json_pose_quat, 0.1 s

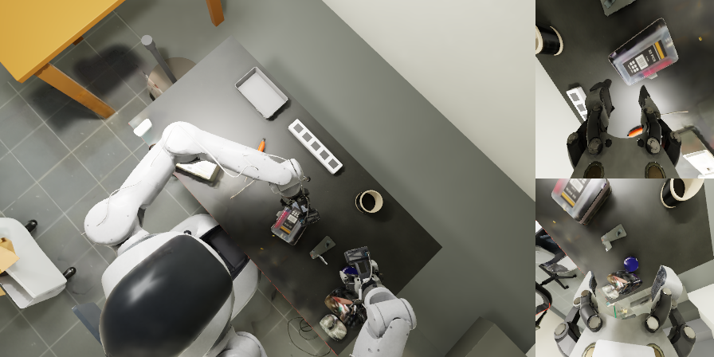R 407 -348 253, 17 29 -94, 87 -50 1, 99. L 425 -62 165, -2 -39 -92, -95 30 -11, 44. Camera 306 -26 1275, 9 10 -99, 73 -69 0
{"right": {"position": [0.407, -0.348, 0.253], "rotation": [0.083, -0.853, -0.493, -0.151], "gripper": 0.099}, "left": {"position": [0.425, -0.062, 0.165], "rotation": [0.123, 0.568, -0.798, 0.157], "gripper": 0.044}}

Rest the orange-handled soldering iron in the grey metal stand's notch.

{"right": {"rotation": [0.083, -0.853, -0.493, -0.150], "gripper": 0.100}, "left": {"position": [0.432, -0.032, 0.166], "rotation": [0.113, 0.537, -0.823, 0.145], "gripper": 0.050}}
